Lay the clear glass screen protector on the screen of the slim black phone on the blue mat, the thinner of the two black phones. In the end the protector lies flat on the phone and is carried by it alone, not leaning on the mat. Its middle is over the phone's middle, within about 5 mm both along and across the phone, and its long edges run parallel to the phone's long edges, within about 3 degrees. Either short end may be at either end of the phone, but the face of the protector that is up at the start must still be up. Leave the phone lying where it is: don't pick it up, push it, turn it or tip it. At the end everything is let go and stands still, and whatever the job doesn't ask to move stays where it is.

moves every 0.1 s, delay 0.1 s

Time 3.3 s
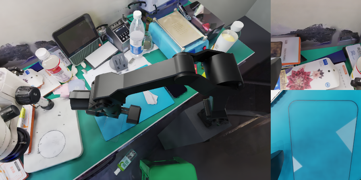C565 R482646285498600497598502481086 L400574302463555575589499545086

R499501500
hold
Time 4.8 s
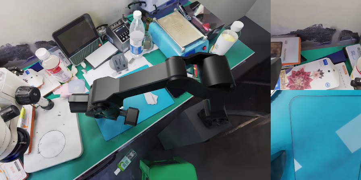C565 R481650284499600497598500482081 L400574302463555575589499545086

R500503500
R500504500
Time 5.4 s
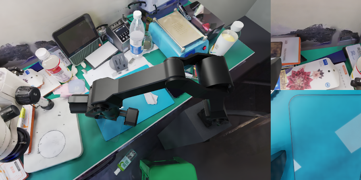C565 R481650284500600497598500482081 L400574302463555575589499545086

hold
R500501500500500500495
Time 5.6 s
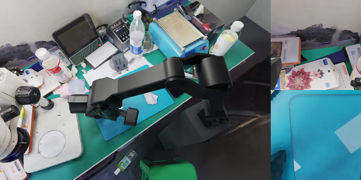C565 R481650284500600497598500482081 L400574302463555575589499545086

R500501500500500500495
R501501500500500500490
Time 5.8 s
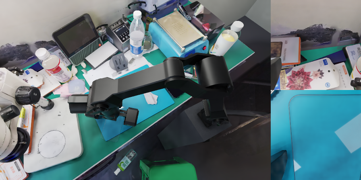C565 R481650284500600497598500482077 L400574302463555575589499545086

R501496500500501501490
R502498500500501500495
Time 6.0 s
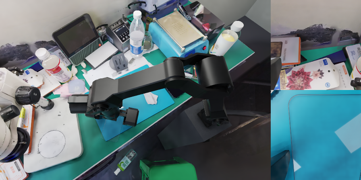C565 R481650284500600497598500482071 L400574302463555575589499545086

R501499500500500500493
R500499500500500500495
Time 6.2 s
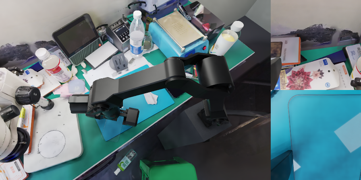C565 R481650284500600497598500481067 L400574302463555575589499545086

R500499499500500500495
R500499499500500501494
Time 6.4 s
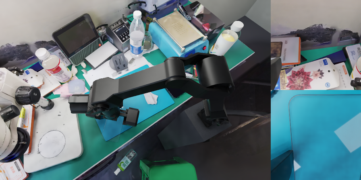C565 R481650284500600497598500481066 L400574302463555575589499545086

R500500500500500501495
R500500501500500500495
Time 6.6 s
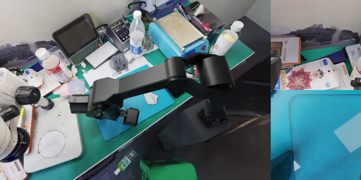C565 R481650284499600497598500481066 L400574302463555575589499545086

R500499499500500500505
hold
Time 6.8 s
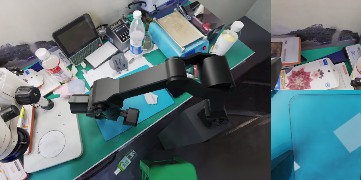C565 R481650284499600497598500481066 L400574302463555575589499545086

hold
hold
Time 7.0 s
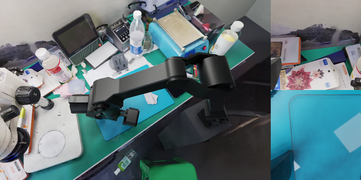C565 R481650284499600497598500481066 L400574302463555575589499545086

hold
R500491500
R500482501
R499468506500509501500
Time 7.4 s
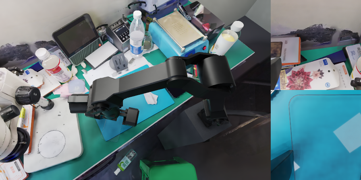C565 R481647284499600497598500481066 L400574302463555575589499545086

R500460511499518500500
R502467526499524500500
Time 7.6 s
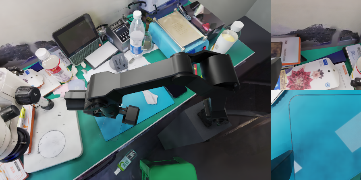C565 R480639286499600497595500470066 L400574302463555575589499545086

R504480538499526500500
R505495545500526500500
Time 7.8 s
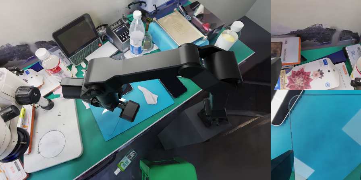C565 R481635293499600497589500454066 L400574302463555575589499545086

R504501546500526500500
R505508545500526500500
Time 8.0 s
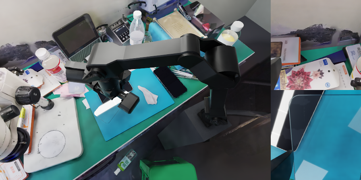C565 R482634303498600497579500439066 L400574302463555575589499545086

R504512544499527500500
R503516535499523500500
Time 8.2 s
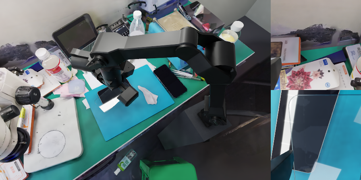C565 R483637312498600498566500425066 L400574302463555575589499545086

R503519526499519500500
R501517514500510500500
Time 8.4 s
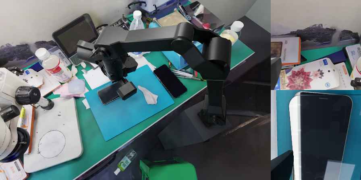C565 R483640318497600498555500417066 L400574302463555575589499545086

R501515507500504500500
R500508502
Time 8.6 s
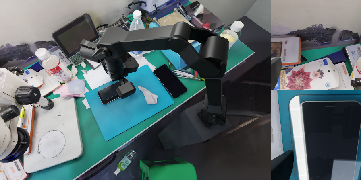C565 R484643319497600498552500415066 L400574302463555575589499545086

R500503501
hold
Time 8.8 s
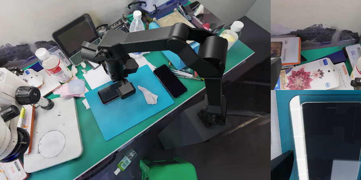C565 R483644319497600498552500415066 L400574302463555575589499545086

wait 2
R499502499
R500503498
R499503497
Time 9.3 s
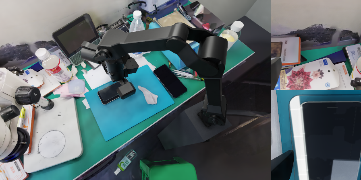C565 R483644319497600498552500415066 L400574302463555575589499545086

R499504497
R499503498
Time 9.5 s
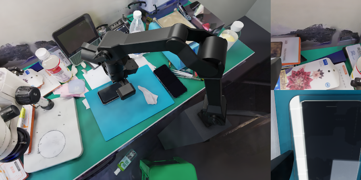C565 R483645318497600498553500415066 L400574302463555575589499545086

R500503499
R500504498
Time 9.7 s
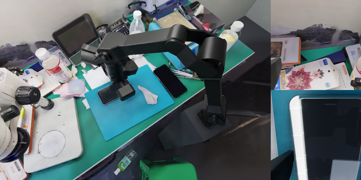C565 R483645318497600498553500415066 L400574302463555575589499545086

R499504498
R499505498
